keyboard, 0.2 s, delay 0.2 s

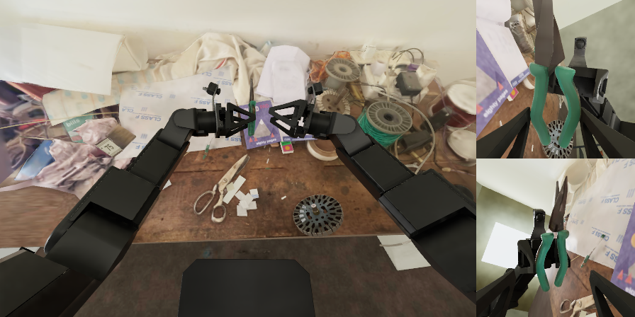R 92 432 375, -95 6 30, 18 90 39, 79. L 25 443 369, 98 13 15, 18 -91 -37, 54. Base. Camera 600, -1 87 50, 100 1 0

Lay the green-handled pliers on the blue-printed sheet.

R> d6 f7 s3 k1 e1 l7 x5 L> a4 f9 s1 k2 q2 j7 x6
